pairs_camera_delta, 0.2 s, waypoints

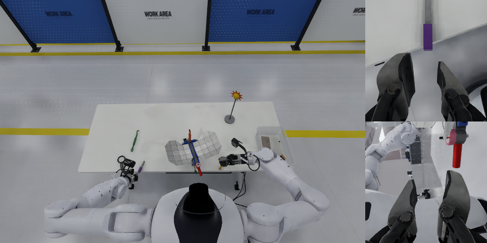R 220 226 1160, -98 9 17, 20 50 84, 33. L -310 340 1314, 22 -11 97, 95 25 -19, 27. Camera 1335, -3 -55 -84

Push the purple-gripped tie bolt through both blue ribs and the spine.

R: position x=-20 y=+29 z=+11 rotation rx=-1.8 ry=-4.0 rz=+1.5 grip=+1 | L: position x=+1 y=+0 z=-1 rotation rx=-0.1 ry=+0.1 rz=+0.0 grip=+1
